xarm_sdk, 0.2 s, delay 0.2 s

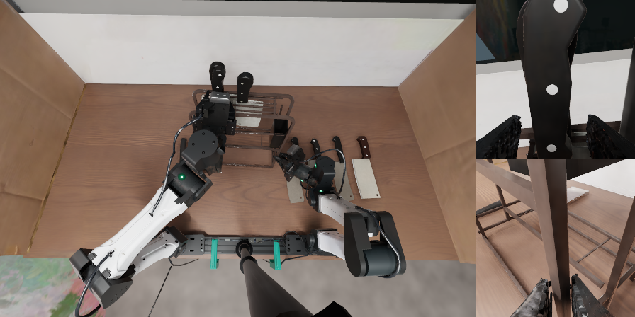R 313 -121 138, 65 72 -26, 74 -67 0, 12. L 348 85 442, 100 -7 7, -6 -99 -10, 47. Camera -8 39 895, 38 -1 -93, 0 -100 1
right.set_servo_cartesian([313.3, -121.1, 137.9, -179.9, -74.8, 48.0])
right.set_gripper_position(107)
left.set_servo_cartesian([348.4, 84.5, 442.0, -55.3, -83.0, -128.6])
left.set_gripper_position(440)

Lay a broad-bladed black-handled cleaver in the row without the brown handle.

right.set_gripper_position(0)
left.set_servo_cartesian([359.0, 81.0, 452.8, -42.5, -83.8, -141.7])
left.set_gripper_position(383)
